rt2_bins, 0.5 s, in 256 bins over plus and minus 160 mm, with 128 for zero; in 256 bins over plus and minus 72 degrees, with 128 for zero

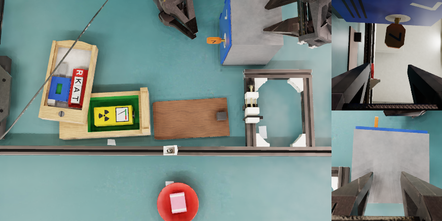R 132 -176 177, 1 62 -79, 100 1 1, 31. L 146 -34 75, -82 -57 -2, 0 -3 100, 43. Camera -162 14 804, 18 1 -98, 1 -100 -1

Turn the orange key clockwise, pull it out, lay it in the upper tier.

0 128 128 128 128 128 128 141 127 128 128 128 127 128 93
